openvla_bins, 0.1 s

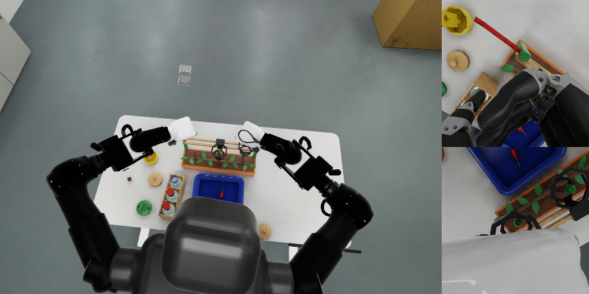R 101 -4 1034, -3 48 88, -77 -58 29, 64, tips -37 117 193, -32 201 194, -41 131 146, -61 134 136, -82 139 129. L -148 -31 1080, -2 47 88, 87 -42 24, 77, tips 51 94 184, 52 201 192, 56 125 144, 76 130 135, 97 134 126. Camera 1180, 2 -44 -90

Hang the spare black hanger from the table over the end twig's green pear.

127 130 131 128 128 128 56 128 128 128 128 128 128 128 128 128 128 128 128 128 128 128 128 128 128 128 128 128 218 128 128 128 128 128 128 128 128 128 128 128 128 128 128 128
